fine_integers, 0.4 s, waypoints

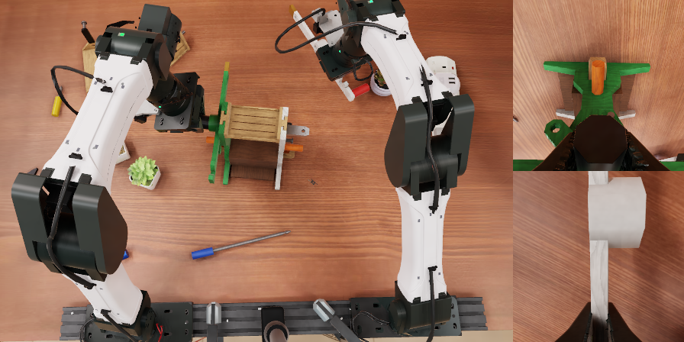R 508 -148 58, 18 14 -97, 44 -89 -5, 8. L 353 125 152, -1 -31 -95, 99 -13 3, 24. Camera 27 19 880, 30 0 -95, -3 -100 -1
50797,-14836,5760,-29473,-6841,-3185,772,35347,12452,15171,21802,18990,-3211,2382

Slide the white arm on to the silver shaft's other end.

36963,-12335,11046,-30790,-2188,-3458,0,35347,12459,15156,21802,18990,-3212,0
